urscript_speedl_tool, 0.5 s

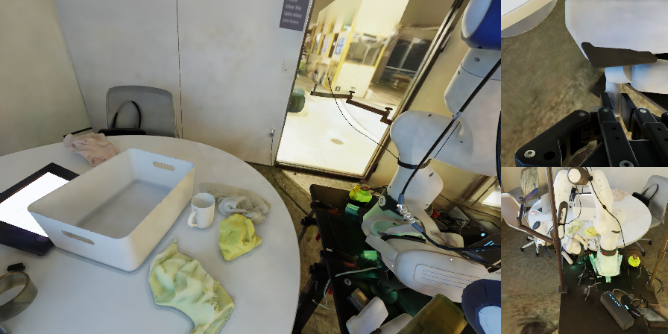R 355 520 135, -18 91 37, 88 -2 47, 16. Camera 594, 7 53 85, 99 -14 0

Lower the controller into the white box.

speedl(in_tool([0.047, -0.092, -0.050, -0.04, -0.21, 0.04]), a=5)
rq_move(255)
